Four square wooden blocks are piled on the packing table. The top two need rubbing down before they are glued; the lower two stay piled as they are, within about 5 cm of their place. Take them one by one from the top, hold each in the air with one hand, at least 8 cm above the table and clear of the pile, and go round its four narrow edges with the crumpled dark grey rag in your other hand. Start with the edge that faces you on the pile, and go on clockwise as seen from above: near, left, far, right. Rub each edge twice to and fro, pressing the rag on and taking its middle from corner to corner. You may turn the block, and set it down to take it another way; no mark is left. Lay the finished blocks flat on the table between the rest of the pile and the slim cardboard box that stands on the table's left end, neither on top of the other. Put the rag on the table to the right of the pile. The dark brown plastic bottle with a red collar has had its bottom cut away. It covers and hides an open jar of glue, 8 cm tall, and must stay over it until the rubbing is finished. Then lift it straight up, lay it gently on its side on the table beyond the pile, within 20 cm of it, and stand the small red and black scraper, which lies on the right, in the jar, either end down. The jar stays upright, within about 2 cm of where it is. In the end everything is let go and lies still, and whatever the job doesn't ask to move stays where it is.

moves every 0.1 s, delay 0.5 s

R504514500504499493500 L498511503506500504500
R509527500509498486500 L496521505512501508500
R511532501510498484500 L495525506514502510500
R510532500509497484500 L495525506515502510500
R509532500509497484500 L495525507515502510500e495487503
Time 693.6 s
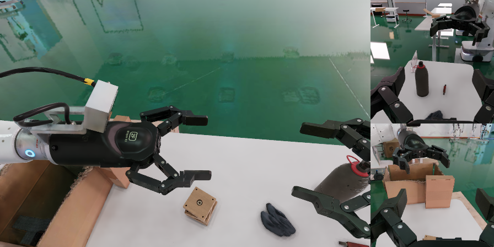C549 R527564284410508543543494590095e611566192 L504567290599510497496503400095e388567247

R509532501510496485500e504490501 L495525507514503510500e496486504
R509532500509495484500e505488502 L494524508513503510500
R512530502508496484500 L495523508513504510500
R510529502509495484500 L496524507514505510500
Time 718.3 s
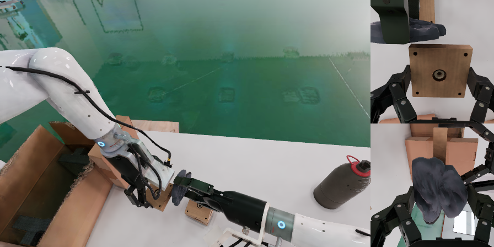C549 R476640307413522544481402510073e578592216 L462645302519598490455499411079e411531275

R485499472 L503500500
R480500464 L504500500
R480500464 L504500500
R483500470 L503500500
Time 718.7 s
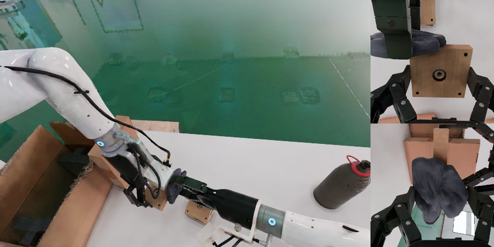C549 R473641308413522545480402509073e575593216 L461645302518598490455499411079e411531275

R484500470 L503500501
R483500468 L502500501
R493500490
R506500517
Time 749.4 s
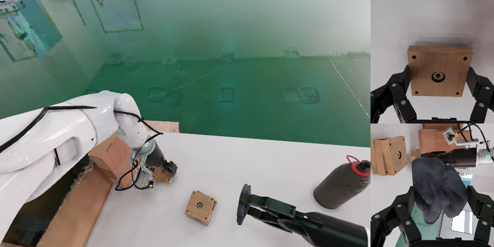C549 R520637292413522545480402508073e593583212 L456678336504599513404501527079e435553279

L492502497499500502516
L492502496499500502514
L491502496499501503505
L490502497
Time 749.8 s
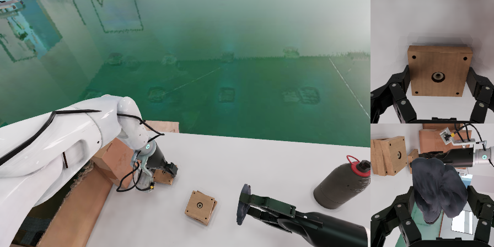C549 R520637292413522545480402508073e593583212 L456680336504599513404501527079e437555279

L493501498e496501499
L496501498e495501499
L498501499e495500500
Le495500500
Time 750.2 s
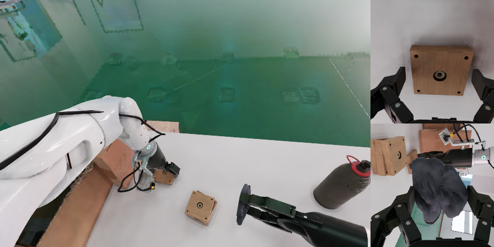C549 R520637292413522545480402508073e593583212 L457681336504599513404501527093e438555279

Le495499500
Le494499500
Le494499500
Le494499500
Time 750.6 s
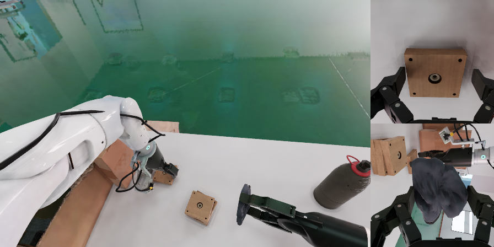C549 R520637292413522545480402508073e593583212 L455681336502599512404499527094e439556279

Le494499500
Le494499500
L500488500e485490502
L500476500e478481503
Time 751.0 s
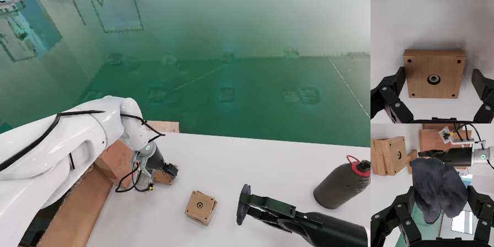C549 R520637292413522545480402508073e593583212 L455681336502599512404499527094e439556279

L506464494500502500500e477473505
L515459484498503501500e481470504
L520467480498504501500
L521477482499503500500
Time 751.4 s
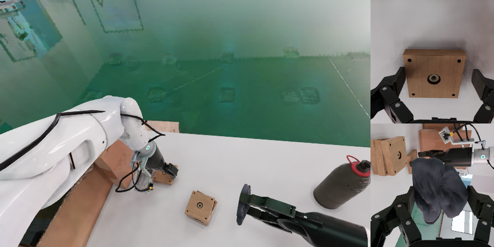C549 R520637292413522545480402508073e593583212 L455681335502599512404499527094e438555279

L519483480499503501500
L520487480499503501500
L524490479499503500500
L524492478499502500500
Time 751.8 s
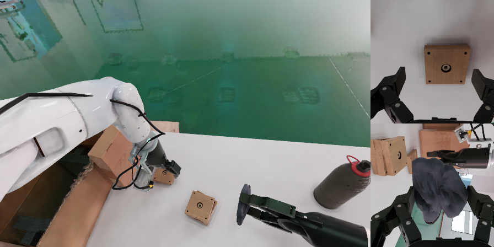C549 R520637292413522545480402508073e593583212 L460667330502600509405499530094e432546280

L524494478499503501500
L524497478499503501500
L523498479499502500500
L514499488
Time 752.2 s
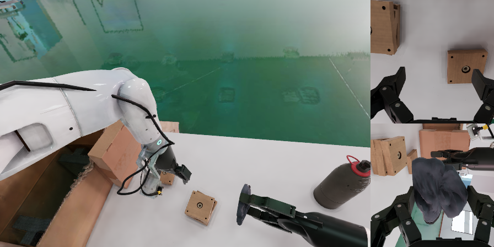C549 R520637292413522545480402508073e593583212 L470661321502600507406500533094e432541281

L511500491500502501500
L512500490
L513500489
L509500493500501500500
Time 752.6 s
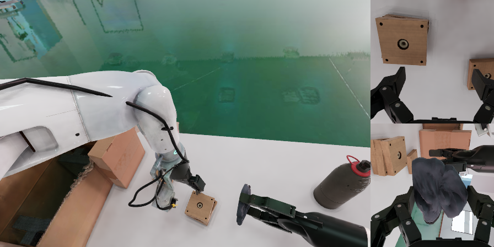C549 R520637292413522545480402508073e593583212 L480660311502600505407500536094e437539282

L507500495e504506500
L506500495e503506499
L506501495
L506500495
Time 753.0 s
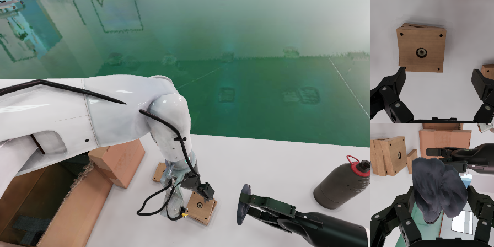C549 R520637292413522545480402508073e593583212 L485660306501600504407500537094e440539282

L506500495499501500500
L505500496
L504500497
L502500498
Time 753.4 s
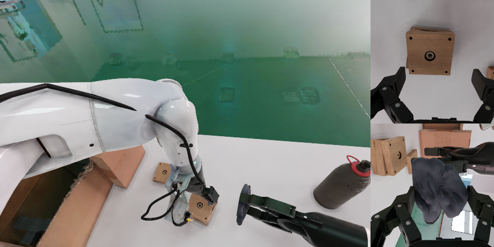C549 R520637292413522545480402508073e593583212 L488660303501600504408500538094e442541282

hold
hold
hold
L500515499499499500500
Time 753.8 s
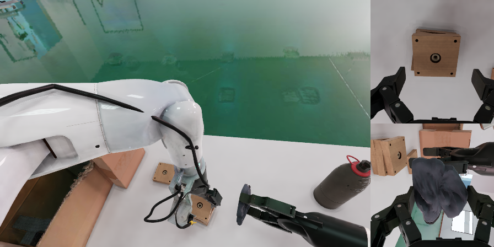C549 R520637292413522545480402508073e593583212 L490660302501600503408500539094e444541282

L500530498498499501500
L500537497498499501500
L502524499
L501511500
L501503502500500500460
L500501501500501500460
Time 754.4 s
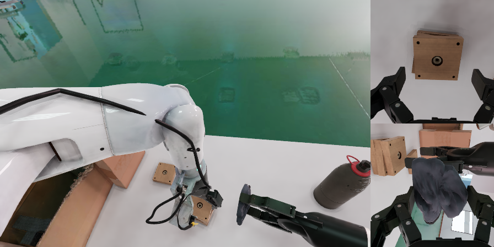C549 R520637292413522545480402508073e593583212 L490664301501600502408500538094e445543282

L500500501500500500460
L500500501500500500460
L500500501500500500460
L500500500500500500460
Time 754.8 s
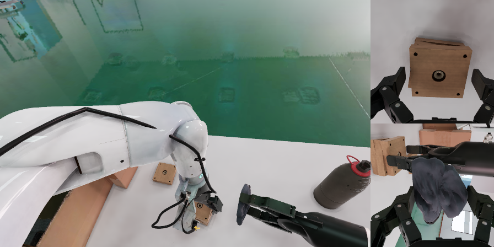C549 R520637292413522545480402508073e593583212 L490672300500600500407500537089e447549280

R494500502 L498486500500496499490
R488500504 L495471501500493499490
R493501504 L494474504500494499490
R493502505 L495484503499489499490
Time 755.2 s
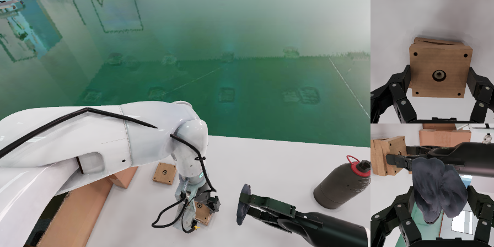C549 R520637292413522545480402508073e593583211 L490673301500600500407500537078e447549281

R489502506 L494488501499483498490
R486501506 L493487503499481498490e483497500
R487502507 L492487503498481498490
R486502506 L491488502498482498490
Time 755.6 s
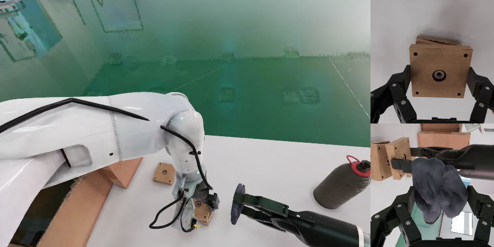C549 R516637292413521544480402508073e593583210 L489666300501600500405501532078e444546281

R484502505 L490488502498482498490
R483502505 L490488503498481498490
R483503505499500500490 L489489503498481498490
R483502505 L488489502497481498490
